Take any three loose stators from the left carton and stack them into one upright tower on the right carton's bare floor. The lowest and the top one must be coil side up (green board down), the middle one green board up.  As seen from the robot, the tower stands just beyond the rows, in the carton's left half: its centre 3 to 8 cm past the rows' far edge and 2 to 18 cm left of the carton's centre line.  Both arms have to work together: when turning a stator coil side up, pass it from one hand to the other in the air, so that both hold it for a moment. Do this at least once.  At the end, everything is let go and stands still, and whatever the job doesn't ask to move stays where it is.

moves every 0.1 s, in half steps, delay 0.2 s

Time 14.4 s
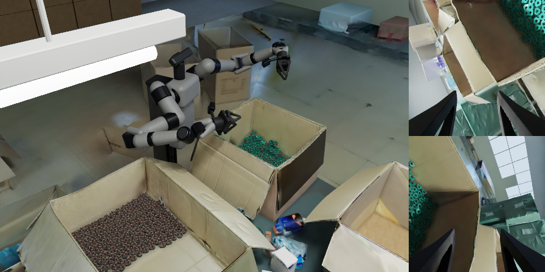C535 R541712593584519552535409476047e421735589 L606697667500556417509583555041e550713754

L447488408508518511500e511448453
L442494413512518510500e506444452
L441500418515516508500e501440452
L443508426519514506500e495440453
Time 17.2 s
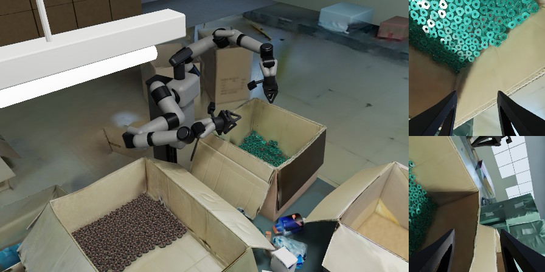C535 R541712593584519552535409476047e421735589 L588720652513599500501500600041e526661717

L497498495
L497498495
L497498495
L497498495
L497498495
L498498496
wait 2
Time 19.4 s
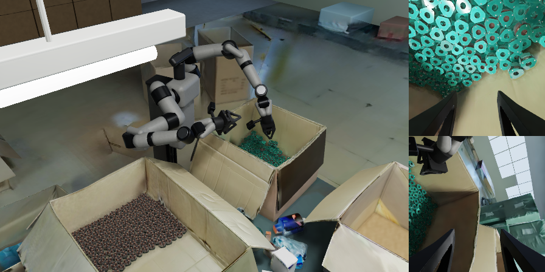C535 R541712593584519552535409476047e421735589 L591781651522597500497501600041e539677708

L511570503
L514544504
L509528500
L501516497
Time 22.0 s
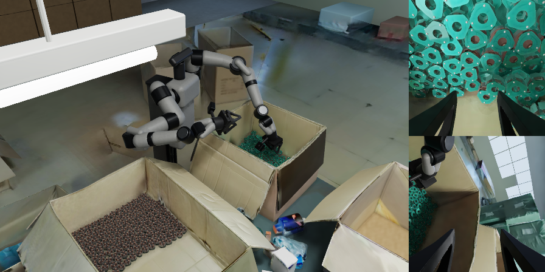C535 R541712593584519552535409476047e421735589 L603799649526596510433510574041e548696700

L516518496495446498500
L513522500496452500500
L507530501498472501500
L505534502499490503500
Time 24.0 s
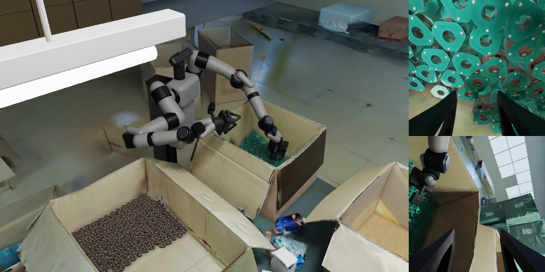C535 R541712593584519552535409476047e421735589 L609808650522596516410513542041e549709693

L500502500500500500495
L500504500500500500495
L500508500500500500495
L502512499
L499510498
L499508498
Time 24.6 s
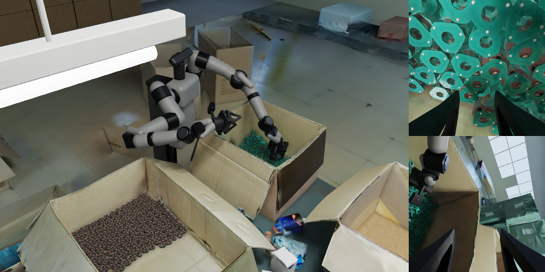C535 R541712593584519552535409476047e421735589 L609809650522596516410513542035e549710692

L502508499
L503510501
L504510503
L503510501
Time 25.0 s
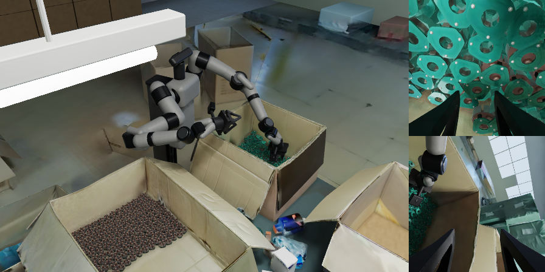C535 R541712593584519552535409476047e421735589 L609811650521596517410513542035e549712692

L503510501
L502508499
L502506499
L500502500499500498495
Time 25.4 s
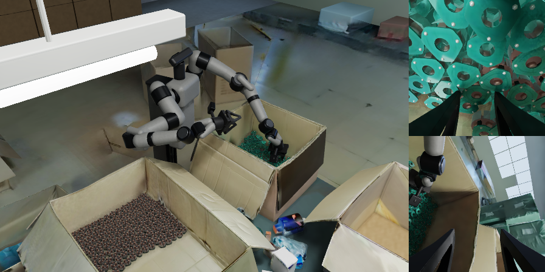C535 R541712593584519552535409476047e421735589 L609813650521596517410513542035e549713692

L498502501500500500495
L499502503500500500490
L498502501500500500490
L496502502500500500490
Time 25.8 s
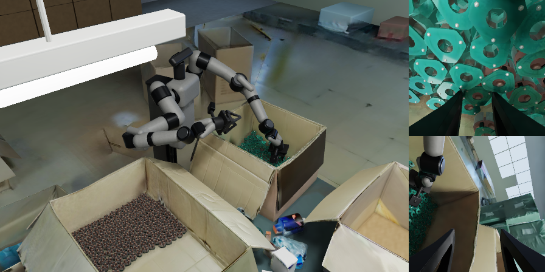C535 R541712593584519552535409476047e421735589 L610813650522596516410514542029e549713691

L496502502501498502495
L498502501500500500495
L496502502500500500495
L496502502501500502505
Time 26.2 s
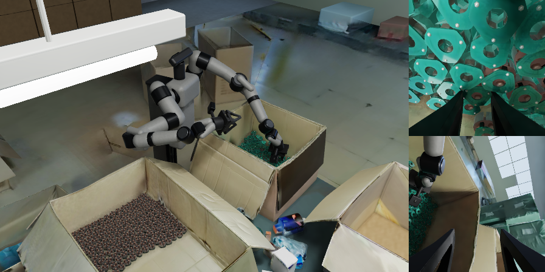C535 R541712593584519552535409476047e421735589 L610813650522596516410514542028e549713691

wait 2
L496502502
L496502502
L496502502
hold
L498496501
L498490501
L498472496
L499458498
L499428494497504495500
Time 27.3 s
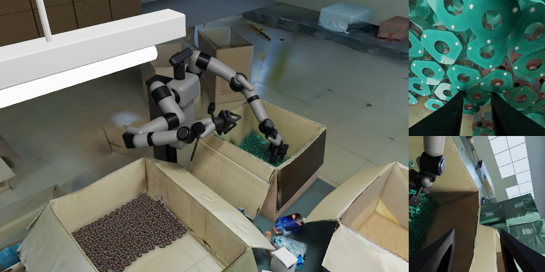C535 R541712593584519552535409476047e421735589 L608812650520597516410511542028e549709693

L497408495496510493500
L487388489489528492500
L480376492485542490500
L478362496482550487500
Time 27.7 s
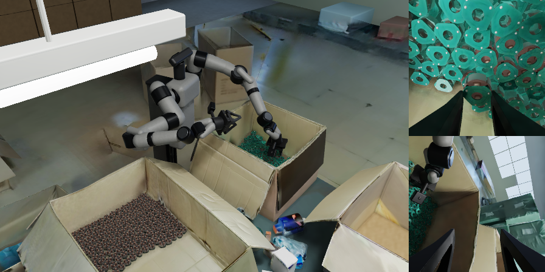C535 R541712593584519552535409476047e421735589 L604798647522597510416514552028e548698699

L478352496479554486500
L473348492477558487500
L473348492477558487500
L470352491476554490500
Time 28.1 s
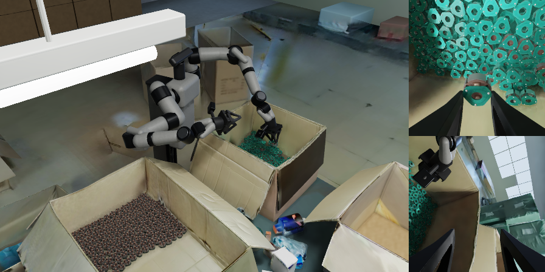C535 R541712593584519552535409476047e421735589 L594768644525595483449528581028e540677717

L464354488475550495500
L453360471471542509500
L447364460470534520500
L446392454472518537500
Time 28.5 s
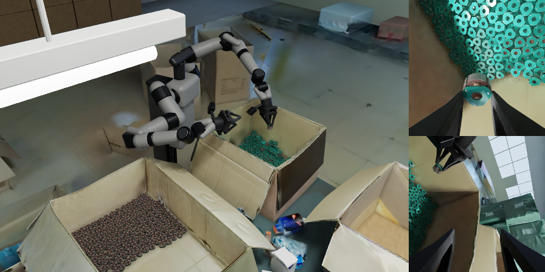C535 R541712593584519552535409476047e421735589 L586744641515591462476541588028e534669728

L448410449474506550500
L453446450479494559500
L458464450483488561500
L463476452488482563500
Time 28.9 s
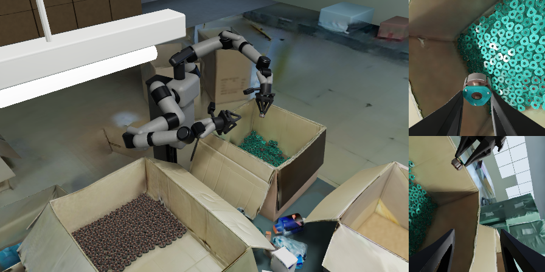C535 R541712593584519552535409476047e421735589 L572724629477580444464547581028e536670731

L466482450490478562500
L469488451491476564500
L467490452492476566500
L463492452494478565500
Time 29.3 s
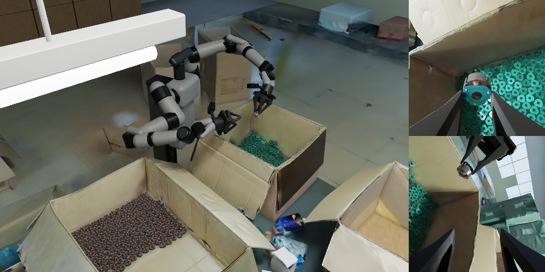C535 R541712593584519552535409476047e421735589 L566720620457561434437532571028e540675729

L461492448493478563500
L465490446494478560500
L466492448494480560500
L468492453494482553500
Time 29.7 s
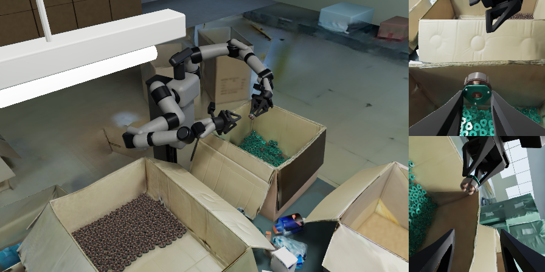C535 R541712593584519552535409476047e421735589 L559718610446534423419502558028e545680727

L470496461497484545500
L479496473498490530500
L485496481499494519500
L494498489500496509500
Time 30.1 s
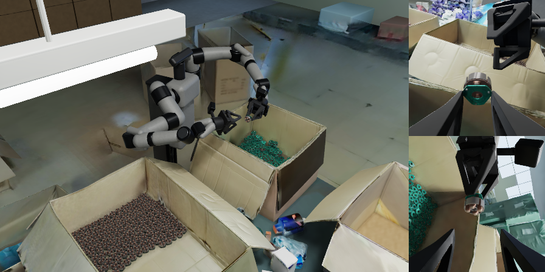C535 R541712593584519552535409476047e421735589 L553716602446513417417477550028e548685725

L495500496
hold
hold
hold
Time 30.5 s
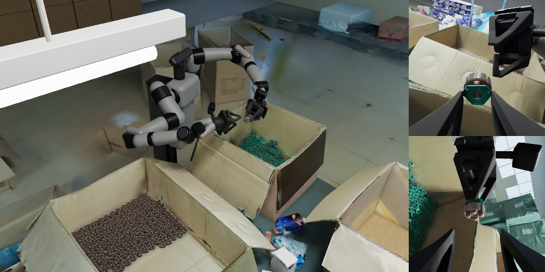C535 R541712593584519552535409476047e421735589 L552716602447511416417475550028e549686725

hold
hold
hold
R504502503
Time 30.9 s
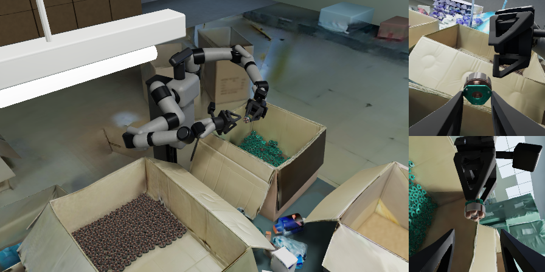C535 R542712593584519552535409476047e422734589 L552716602447511416417474549028e549686725

R510504506502502499500
R521510514504502498500
R529518521504502498500
R535518522504500500495
R537516523503500501495
R533514519501500502493
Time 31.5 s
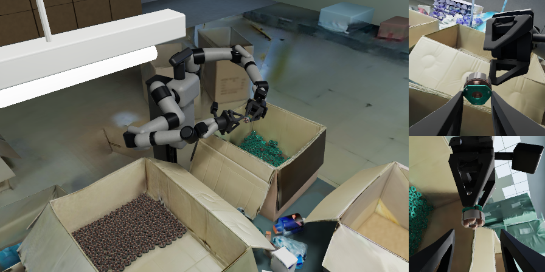C535 R547713596585515551532409473046e423732588 L552716601447511416417474549028e549686725

R526510518
R516504509
R513504507
R508504502500502500495
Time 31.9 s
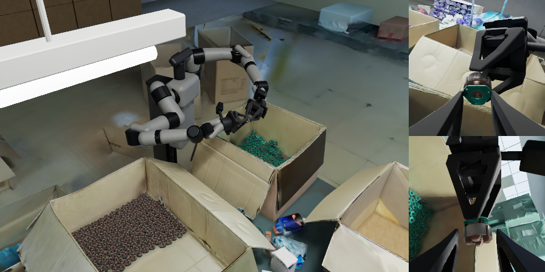C535 R552715600584515552533410472039e426728586 L552716601447511416417474549028e549686725

R504504500498502501495
R500502500500500500490
R500500500500500500490
R500500500500500500490
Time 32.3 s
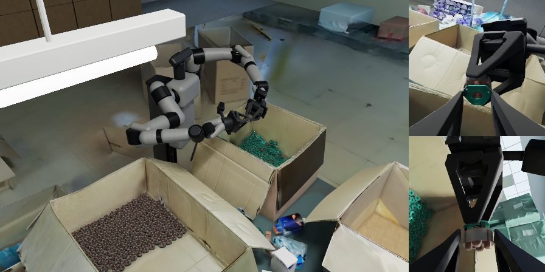C535 R552716600585516551533410472030e427727585 L552716601447511416417474549028e549686725

R500500500500500500490
R500500500500500500495
R500500500500500500495
R500500500500500500495
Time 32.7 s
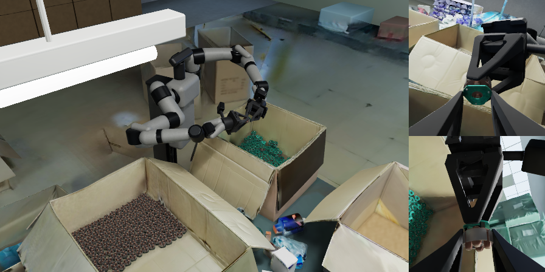C535 R552716600585515551533410472029e427727585 L552716601447511416417474549028e549686725

R500500500500500500505
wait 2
L502498499
L503498501
L503500501500500500514
L503500501500500500512
R494500492 L510498515500500500510
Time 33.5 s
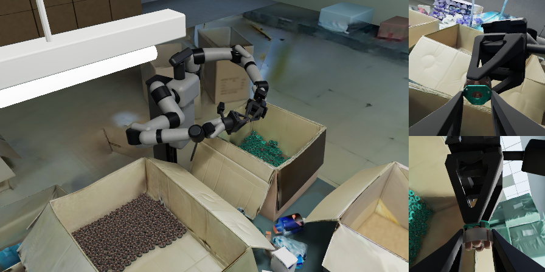C535 R552716600585516551533410472029e427727585 L552716601447511416417474549032e549686725

R489500483 L520498528
R472502456498502501500 L544500561
R457502432496504502500 L564502586
R441502407483510507500 L584504614504500491500
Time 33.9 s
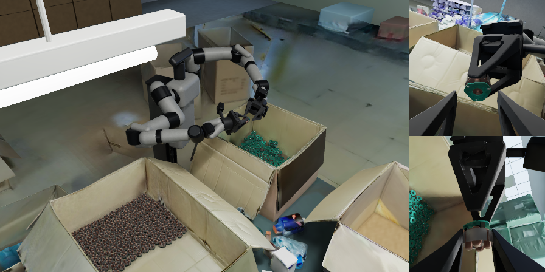C535 R549716596584518551535410474029e425730587 L556715608446510417418475551042e547686730

R432504398471512513500 L589506629507502483500
R425498388458516518500 L592510630512506467500
R421500386449520523500 L583506621512514450500
R419496387444520523500 L566502603514520441500
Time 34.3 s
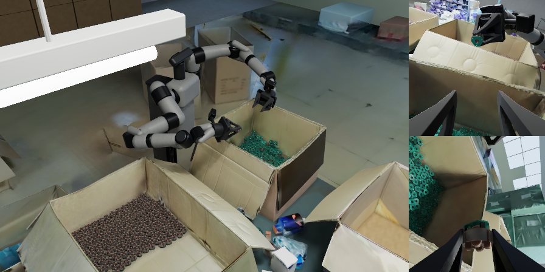C535 R535719575584540537545411493029e421734589 L572716633444524421417485554042e543683739

R419498387444520523500 L556502592514522436500
R421500386442522527500 L552500588514524433500
R420498388440522528500 L551502586514522433500
R420496388440522528500 L553502587516522432500
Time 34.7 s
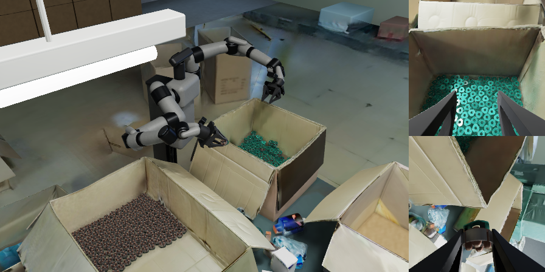C535 R519720552576564503563425520029e421735590 L583718651450556434428515568042e540680743

R420498388440522528500 L553500587516524432500
R420502388443522528500 L553500587516524432500
R418504389443522528500 L552502590516522432500
R417514388447522528500 L554500589514522433500
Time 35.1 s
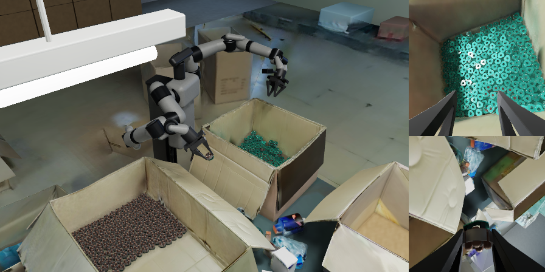C535 R505722532561572467579450535029e421734590 L592719665469580448452534581042e536677745

R417524390452520528500 L552500590515522435500
R417548395464520526500 L552502590514520438500
R421570404473520526500 L551502591515520440500
R433600420488518524500 L545502585514516450500e468486521
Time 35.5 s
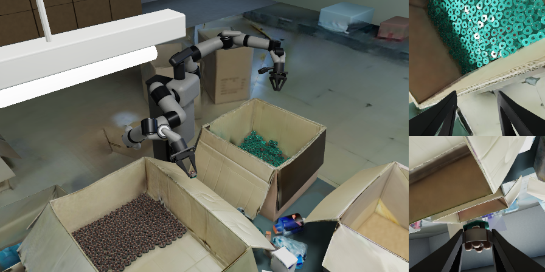C535 R486729505535564431593485533029e421735591 L604719684508591460489541591042e531674750

R444616437500516521500 L536502572511514458500e471490522
R458638459517514516500 L524500549507510471500
R465644473526516511500 L512498535505506484500
R481640485532514508500 L506498520502504492500
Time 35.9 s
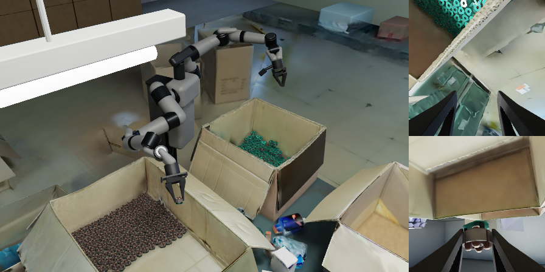C535 R475755494517571431597498522029e421737591 L611720696529589464507536593042e527673754

R489636492533512507500 L498500510
R489626492531512506500 L497502506
R489616492528510506500 L498504508
R494590492520508503500 L500504509
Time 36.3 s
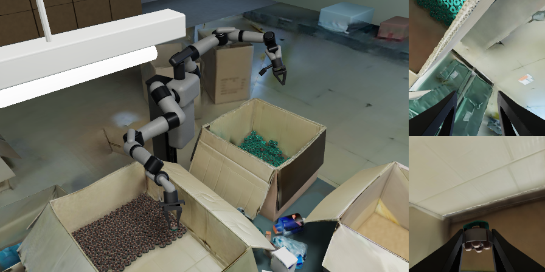C535 R472786493507586450599500513029e424734587 L612719696531588463509535593042e526673755

R501564488509504500500 L500502509
R511536487 L500502509
R506528490 L500502509
R503524494 L499502507
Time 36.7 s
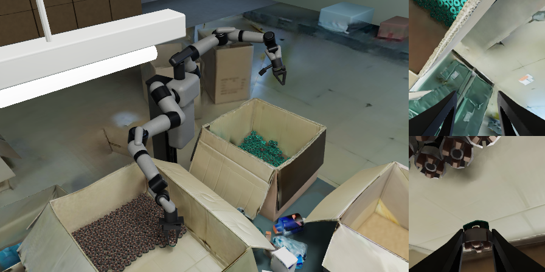C535 R471801492505590456599500511029e430727583 L612719696531588463510535593042e526673755

R496524497 L499502507
R496518497 L500502509
R498510496 L500504509
R500504496 L500504509
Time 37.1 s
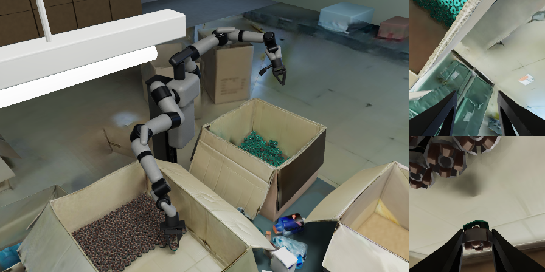C535 R472805492505590456599500511029e433724581 L612719696531588463510535593042e526673755

R498502496 L500502509
R496502497 L500502509
Re505490497 L500502509
Re505490497 L500502509
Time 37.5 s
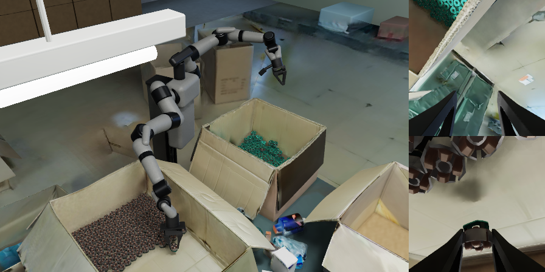C535 R472806492505590456599500512029e434724581 L612719696531588463510535593042e526673755

R504496498 L500502509
R512488493 L499502507
R509492495 L500502509
R507494496 L502502508
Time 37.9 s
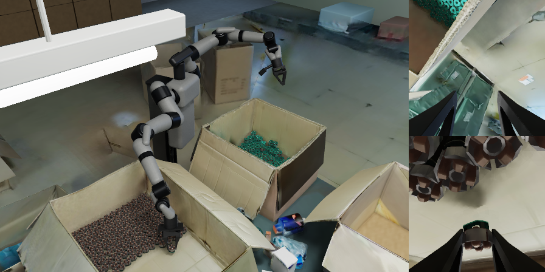C535 R470807492504590456599501511029e435723581 L611719696530588463510535593042e526673755

R507494496 L501502506
R507494496 L501502506
R507494496 L499502507
R505494497 L499502507
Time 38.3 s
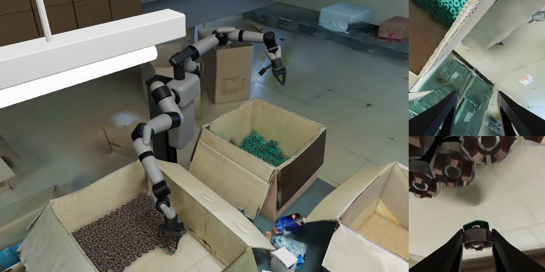C535 R470806492504590456599501511029e435723581 L611719696530588464510535593042e526673755

R507494496 L501502506
R505496497 L501502506
R504496498 L501502506
R505494497 L501502506
R505496497 L501502506
R503498496 L500502504
R503496496 L500502504
R504496498 L500502504
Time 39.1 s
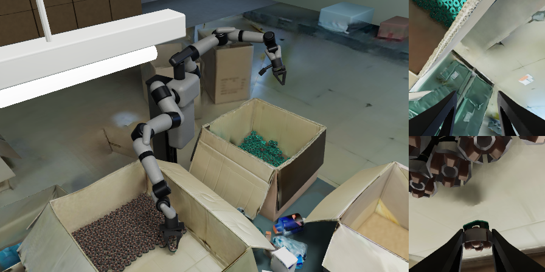C535 R471806492504590456599501511029e435723581 L611719697531588464510535593042e526673755

R503496496 L500502504
R501498497 L501502506
L501502506
R501496497 L500502504
R501496497 L500502504
R501498497 L500502504
L500502504
L501502506
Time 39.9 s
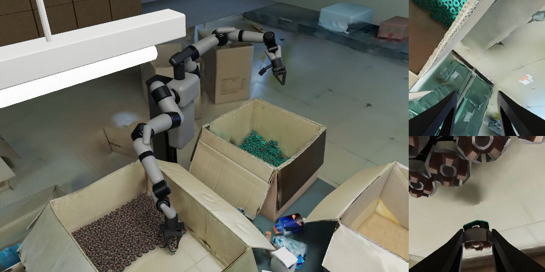C535 R471806492505590456599500511029e435723581 L611719697531588464510535593042e526673755

R499498498 L501502506
R498502501 L500502504
R496508505 L500502504
R494510506 L500502504
R495508503 L500502504
R496510502e502498499 L500502504
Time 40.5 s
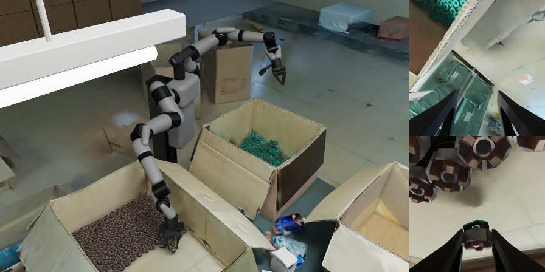C535 R470808493505590456599499511029e433724581 L611719697531588464510535593042e526673755

R496510502 L500502504
R497510504
R506506499
R504510498
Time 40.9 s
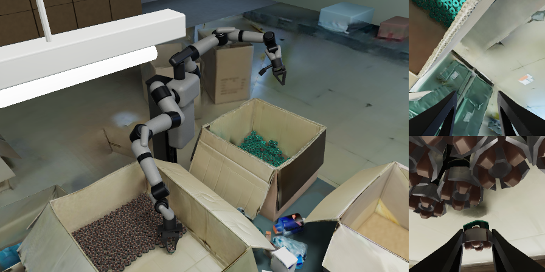C535 R469810493505590456599500511029e433724581 L611719697531588464510535593042e526673755

R503512501
R500508496
R504506495
R504504495
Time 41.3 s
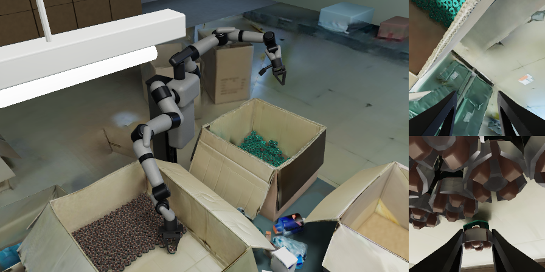C535 R469813494505590456599500511029e435724581 L611719697531588464510535593042e526673755

R503504496e518490495
R503502496e520488494
R500500500
R500500500
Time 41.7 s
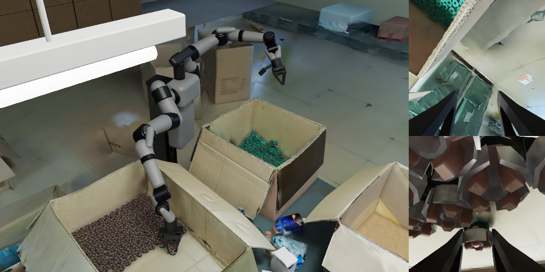C535 R470814494505590456599500511029e437723580 L611719697531588464510535593042e526673755

R496502500
hold
hold
hold
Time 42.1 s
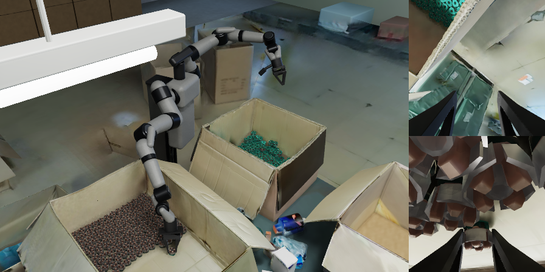C535 R469814493505590456599500511029e438722580 L611719697531588464510535593042e526673755

hold
R500500500500500500514
R500500500500500500514
R500494500500500500509
R500486500
R503468501
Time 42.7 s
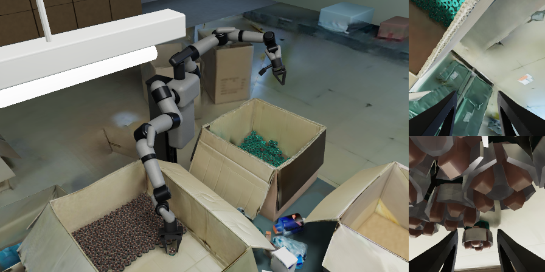C535 R469813493505590456599500511041e437721580 L611719697531588464510535593042e526673755

R502452499
R510434497e509434500
R517418493e521420500
R519398492494494497500
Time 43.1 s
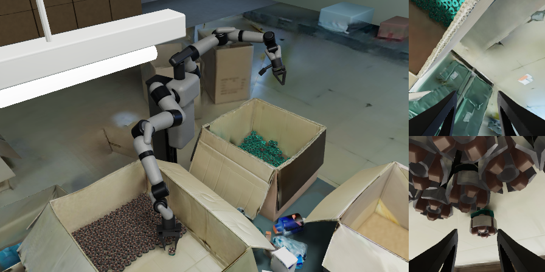C535 R467806495503590457600501510041e437712581 L611719697531588464510535593042e526673755

R520384494491490496500
R514370501486486496500
R514360504484482495500
R511352508484480495500
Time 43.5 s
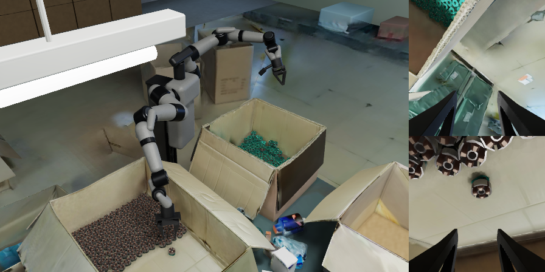C535 R468786496509588453599499517041e440693585 L611719697531588464510535593042e526673755

R510348506482480496500
R505352509482480496500
R504354512482480496500
R501370511483482498500
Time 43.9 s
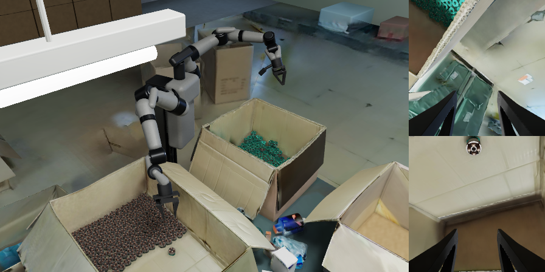C535 R469758499519582446595498531041e441675594 L611719697531588464510535593042e526673755

R503386510486484499500
R501424506491490500500
R498452505496494500500
R498482508e478498510
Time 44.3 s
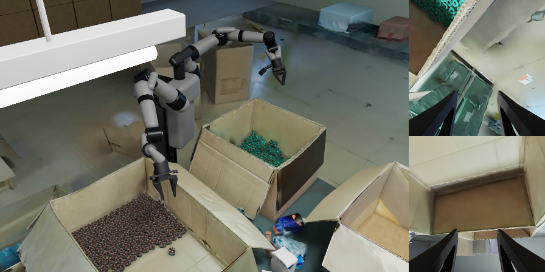C535 R470737500526576441592499540041e440666602 L611719697531588464510535593042e526673755

R496498505e479502502
hold
hold
hold
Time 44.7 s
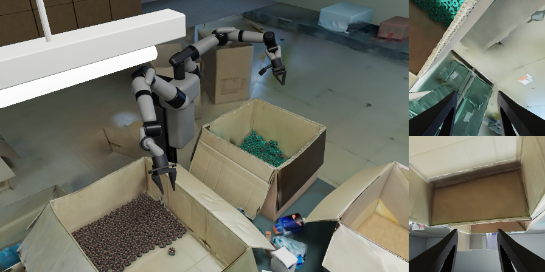C535 R470735501527576441591499541041e438665604 L611719697531588464510535593042e526673755

hold
hold
Re497500499
R504502503502504495500e488504499
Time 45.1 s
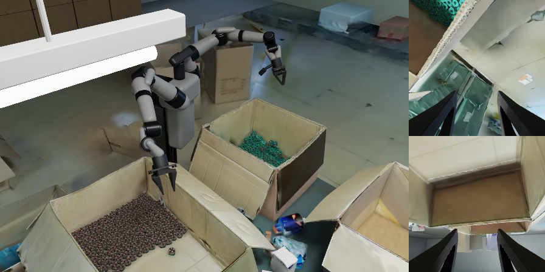C535 R469736501527576441592499540041e437665603 L611719697531588464510535593042e526673755

R510510506504506486500e478510498
R516512509508508480500e469516496
R528522514512510476500e461524491
R547524520516510471500e458532489
